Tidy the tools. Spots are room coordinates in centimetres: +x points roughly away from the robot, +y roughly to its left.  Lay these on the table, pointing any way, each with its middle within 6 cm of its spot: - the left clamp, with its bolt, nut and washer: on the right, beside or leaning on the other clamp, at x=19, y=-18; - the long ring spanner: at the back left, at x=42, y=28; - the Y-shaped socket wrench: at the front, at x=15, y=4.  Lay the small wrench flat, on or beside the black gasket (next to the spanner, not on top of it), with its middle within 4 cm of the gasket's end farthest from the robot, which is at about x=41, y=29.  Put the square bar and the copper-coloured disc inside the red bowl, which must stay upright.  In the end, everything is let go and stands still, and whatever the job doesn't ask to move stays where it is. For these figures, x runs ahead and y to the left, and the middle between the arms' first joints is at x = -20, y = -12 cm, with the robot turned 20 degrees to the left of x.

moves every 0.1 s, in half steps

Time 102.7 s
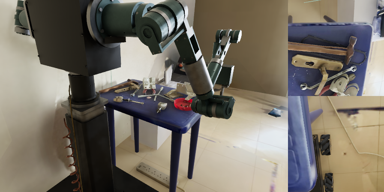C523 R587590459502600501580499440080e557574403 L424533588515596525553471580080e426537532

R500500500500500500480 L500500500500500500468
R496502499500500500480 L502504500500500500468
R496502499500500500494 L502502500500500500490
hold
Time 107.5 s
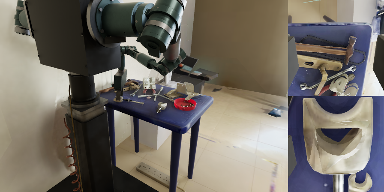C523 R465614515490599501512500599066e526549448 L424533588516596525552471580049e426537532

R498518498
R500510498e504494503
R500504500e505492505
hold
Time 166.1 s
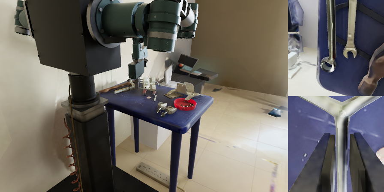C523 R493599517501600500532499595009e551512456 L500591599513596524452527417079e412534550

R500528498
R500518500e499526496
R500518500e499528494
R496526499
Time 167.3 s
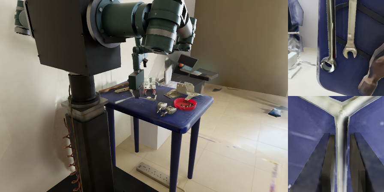C523 R493615517501600500531499595009e548525454 L500591599513596524452527417079e412534550

R500518500
R500514498
R500508498
R500504500500500500516
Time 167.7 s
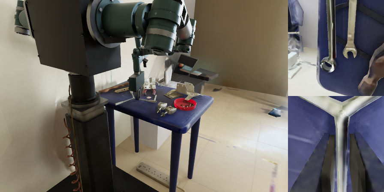C523 R493617516501600500532500595014e547526454 L500591599513596524452527417079e412534550

R500502500500500500516
R500500500500498500505
hold
hold
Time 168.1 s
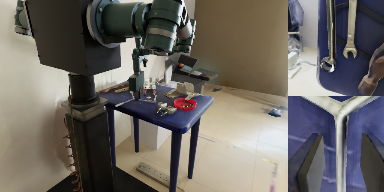C523 R493617516501600500531499595024e547526454 L500591599513596524452527417079e412534550

hold
R500494500
R500486500
R500478500e506504497
R500474502e506504497
R498474500
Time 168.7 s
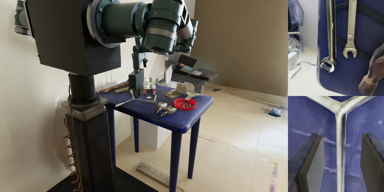C523 R493612517501600500531499595024e548526453 L500591599513596524452527417079e412534550

R500482500
R500480502500500502510
R500474500500500502510
R500480500
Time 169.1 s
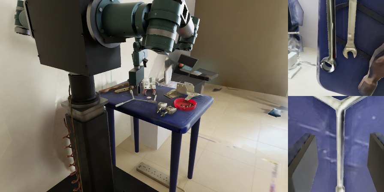C523 R493608517500600500530499595034e549524454 L500591599513596524452527417079e412534550

R500488502
R500490502
R500494500
hold
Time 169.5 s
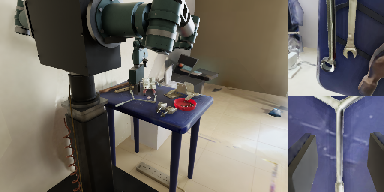C523 R493606517500600501530499595034e550523454 L500591599513596524452527417079e412534550

hold
hold
R501498504500506500500e496502501
R500490516504518499500e494514499
R500482532506534503500e489528495
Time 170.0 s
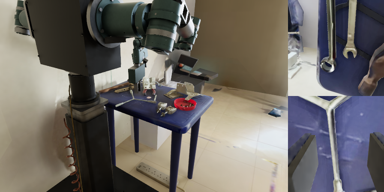C523 R493604520500600503541497591034e549525453 L500591599513596524452527417079e412534550

R505478542507548505500e487538492
R518476546507562505500e483544490
R534478544505574507500e482548488
R553486537503580508500e482552484
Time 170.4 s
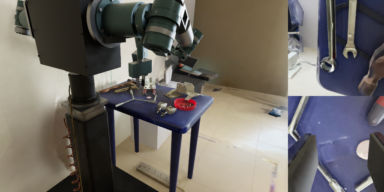C523 R500599529500600508580495559034e545534451 L500591599513596524452527417079e412534550

R568496525499584506500e480550485
R574506510495584507500e480544485
R574514498493576505500e482540486
R571518491490566503500e484532488
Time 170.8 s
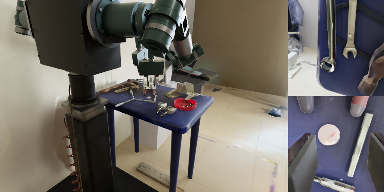C523 R517601531501600504600499502034e541543448 L500591599513596524452527417079e412534550

R553518487490550503500e487524492
R529512488494528503500e493514493
R507504495498510500500e497506496
hold
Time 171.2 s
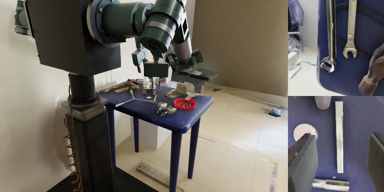C523 R523603529501600500599499483034e540546447 L500591599513596524452527417079e412534550

hold
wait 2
R499506492500500500493
R498514484500500500493
R498518482
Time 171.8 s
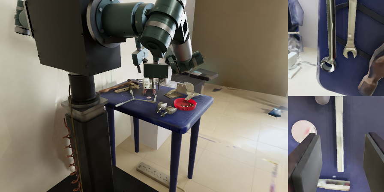C523 R522605527501600500599499483028e540548445 L500591599513596524452527417079e412534550

R499520480500498500500
R497520478
R497520478
R498518482500498500500e518510484
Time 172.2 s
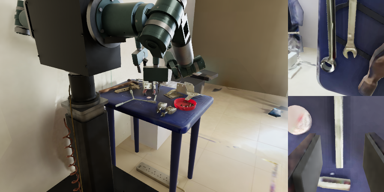C523 R522609523500600500599500484028e542553442 L500591599513596524452527417079e412534550

R498520484e517506488
R502524488
R500526488
R498526486
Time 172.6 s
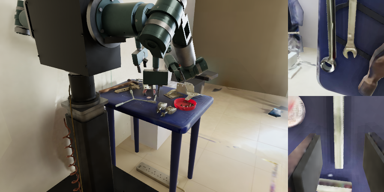C523 R521614520500600500599500485028e544555439 L500591599513596524452527417079e412534550

R499526492
R500528498
R500518500
R498510498
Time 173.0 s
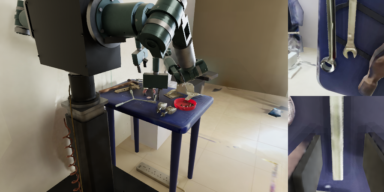C523 R521618519500600500599500484028e543556438 L500591599513596524452527417079e412534550

R498508500
R500506500
hold
R500500500500498500472
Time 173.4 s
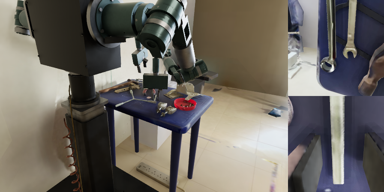C523 R521619519500600500599500485017e543556437 L500591599513596524452527417079e412534550

R500500500500498500472
R500500500500500500494
R500500500500500500494
R500500500500498500494
R499494496
R501486492
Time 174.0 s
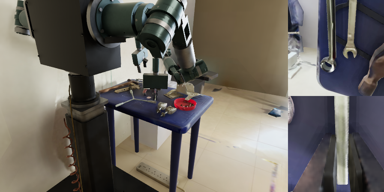C523 R521618519501600500599499486007e544556437 L500591599513596524452527417079e412534550

R501480494
R500474498
R500472500e515486506
R502482500e515488504
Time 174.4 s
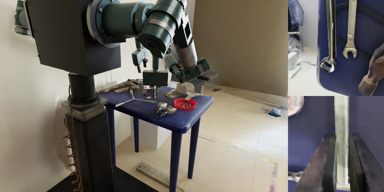C523 R521613518500600500599500486007e546555438 L500591599513596524452527417079e412534550

R504482499
R500474500
R500472502
R500478502
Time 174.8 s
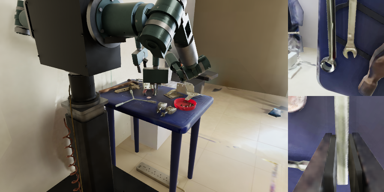C523 R521609518501600500599499486007e547554439 L500591599513596524452527417079e412534550

R500484502
R500492502
hold
hold
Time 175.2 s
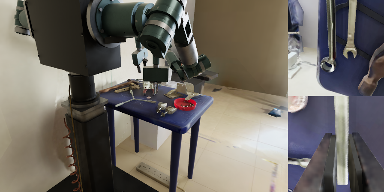C523 R522607518501600500599499486007e547553439 L500591599513596524452527417079e412534550

hold
R504500497500506500494e502502498
R515498492500516502494e507508489
R530498484501530504494e512516480
R547500474499544504494e516522470
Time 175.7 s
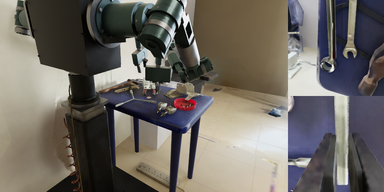C523 R526606515499600500595501469007e549555436 L500591599513596524452527417079e412534550

R560498468498554502494e519526463
R569498461500562502494e523528457
R577500454500566502494e524530452
R582500449498566500494e522526453
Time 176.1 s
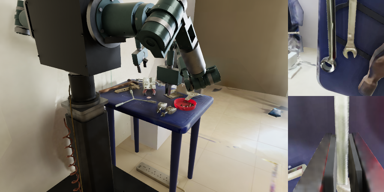C523 R541606506497600501569502428007e554561427 L500591599513596524452527417079e412534550

R580498449498564498494e520522455
R572496450497558496494e519520457
R561496456499548496494e517516461
R546498466500536498494e512512470
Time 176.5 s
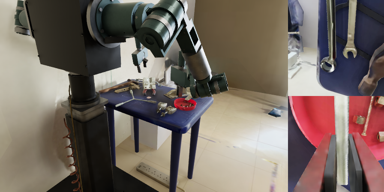C523 R556605497500600500534500406007e557565418 L500591599513596524452527417079e412534550

R527500478500520498494e506508483
R511500491500506500494e503504492
hold
hold
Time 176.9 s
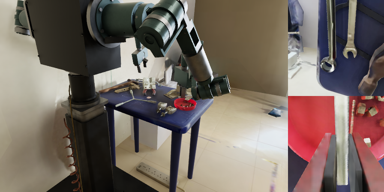C523 R558605494500600500528500404007e558566416 L500591599513596524452527417079e412534550

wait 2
R500510500
R500520500
R500526500
R500526500
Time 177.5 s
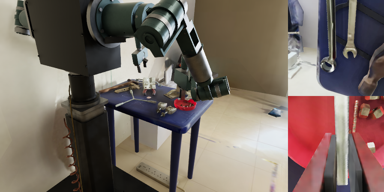C523 R558609495500600501528501404007e557567415 L500591599513596524452527417079e412534550

R500528498
R500522498
R500520498
R500522500
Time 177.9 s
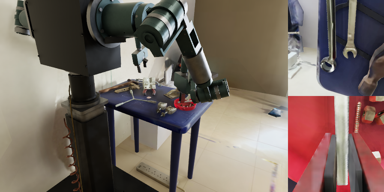C523 R558614495500600500528501404007e557568414 L500591599513596524452527417079e412534550

R500518500
R500510500
R500504500500500500514
R500502500500500500509
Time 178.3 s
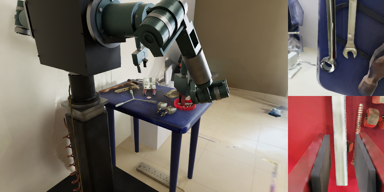C523 R559616495500600500528500404016e556569413 L500591599513596524452527417079e412534550

hold
hold
hold
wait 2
R500490500
